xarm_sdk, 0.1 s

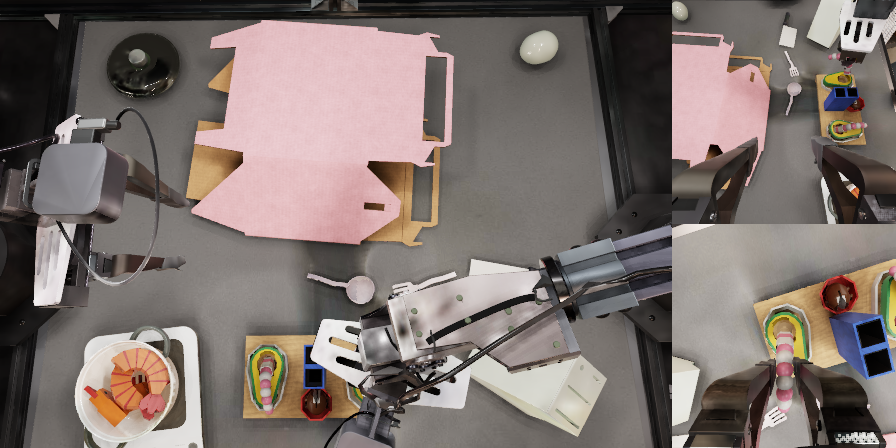R -137 -49 120, -19 5 -98, 30 95 -1, 13. L -1 149 252, -1 -64 -77, -100 1 0, 47. Camera -107 -8 698, 24 1 -97, -1 -100 -1
right.set_servo_cartesian([-137.5, -49.2, 119.7, -179.6, -11.5, 162.5])
right.set_gripper_position(206)
left.set_servo_cartesian([-0.5, 149.2, 252.0, 180.0, -39.6, -90.5])
left.set_gripper_position(771)

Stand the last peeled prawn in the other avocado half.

right.set_servo_cartesian([-142.0, -51.8, 110.0, -179.6, -10.9, 163.9])
right.set_gripper_position(0)
left.set_servo_cartesian([0.1, 146.3, 254.1, 180.2, -40.3, -90.6])
left.set_gripper_position(787)
